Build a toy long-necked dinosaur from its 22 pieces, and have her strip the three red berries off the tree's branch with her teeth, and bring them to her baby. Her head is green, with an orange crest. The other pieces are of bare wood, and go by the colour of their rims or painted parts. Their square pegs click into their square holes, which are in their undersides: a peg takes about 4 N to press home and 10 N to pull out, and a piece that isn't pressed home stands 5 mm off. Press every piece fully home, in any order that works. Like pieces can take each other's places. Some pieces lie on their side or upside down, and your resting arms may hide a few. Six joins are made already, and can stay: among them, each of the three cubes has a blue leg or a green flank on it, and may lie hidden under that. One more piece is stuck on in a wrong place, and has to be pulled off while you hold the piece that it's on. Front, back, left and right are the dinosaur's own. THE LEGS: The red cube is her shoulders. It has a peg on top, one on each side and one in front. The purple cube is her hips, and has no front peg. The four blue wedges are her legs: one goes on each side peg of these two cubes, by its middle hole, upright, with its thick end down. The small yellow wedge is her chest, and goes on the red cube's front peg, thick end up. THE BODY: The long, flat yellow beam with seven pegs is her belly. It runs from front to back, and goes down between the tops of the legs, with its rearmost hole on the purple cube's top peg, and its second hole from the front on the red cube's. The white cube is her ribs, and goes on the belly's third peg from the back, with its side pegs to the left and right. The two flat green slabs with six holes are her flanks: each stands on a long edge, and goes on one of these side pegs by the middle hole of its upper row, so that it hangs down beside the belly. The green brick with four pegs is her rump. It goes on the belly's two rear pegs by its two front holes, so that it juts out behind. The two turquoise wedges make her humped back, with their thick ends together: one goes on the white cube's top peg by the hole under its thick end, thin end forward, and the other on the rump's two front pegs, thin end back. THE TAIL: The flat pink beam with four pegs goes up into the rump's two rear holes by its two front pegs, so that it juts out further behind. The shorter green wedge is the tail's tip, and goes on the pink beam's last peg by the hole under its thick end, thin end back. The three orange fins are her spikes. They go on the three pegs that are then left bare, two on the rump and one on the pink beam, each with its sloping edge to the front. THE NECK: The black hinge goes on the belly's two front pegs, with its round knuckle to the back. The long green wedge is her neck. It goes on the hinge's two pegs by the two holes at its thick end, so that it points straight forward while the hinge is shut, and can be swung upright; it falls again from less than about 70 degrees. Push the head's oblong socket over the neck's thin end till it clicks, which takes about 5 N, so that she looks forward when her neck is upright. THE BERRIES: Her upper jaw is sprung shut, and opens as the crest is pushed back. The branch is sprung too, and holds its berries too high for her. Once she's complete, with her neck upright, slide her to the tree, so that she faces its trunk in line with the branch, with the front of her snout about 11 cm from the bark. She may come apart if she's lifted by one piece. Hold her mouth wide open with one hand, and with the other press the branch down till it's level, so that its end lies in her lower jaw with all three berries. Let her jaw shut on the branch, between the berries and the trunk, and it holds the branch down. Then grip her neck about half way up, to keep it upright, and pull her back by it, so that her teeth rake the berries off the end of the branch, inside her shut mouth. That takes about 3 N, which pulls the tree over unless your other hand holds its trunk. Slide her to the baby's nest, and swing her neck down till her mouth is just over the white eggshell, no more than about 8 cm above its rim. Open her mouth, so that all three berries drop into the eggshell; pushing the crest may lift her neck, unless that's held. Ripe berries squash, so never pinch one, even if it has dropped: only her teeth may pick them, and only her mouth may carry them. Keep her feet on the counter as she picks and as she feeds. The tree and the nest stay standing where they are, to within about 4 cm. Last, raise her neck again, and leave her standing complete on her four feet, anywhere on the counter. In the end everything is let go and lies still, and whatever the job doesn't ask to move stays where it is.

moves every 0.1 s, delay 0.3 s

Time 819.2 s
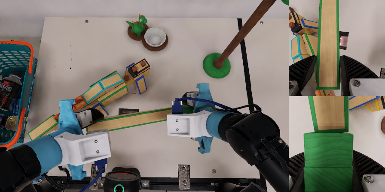C573 R528641282476591533492464593043 L473630270532584544512542410031

R507495490
R507498491 L497501499
R504500493 L497501500
R503501493 L497501500
R501501494 L497501500
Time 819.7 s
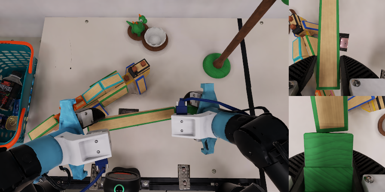C573 R529639281473590535493462592043 L474630270534583544512543410031

R500500494 L497501500
R498502494 L498501500
R495503494 L498501500
R496503496
R497502496
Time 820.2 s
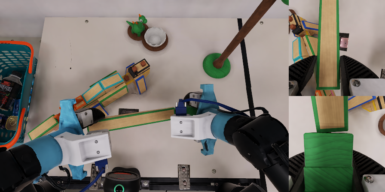C573 R528639281474590535493462592043 L473630270533583544511543410031

R497501498
R498501499
R498501500
R498502500
R498502501
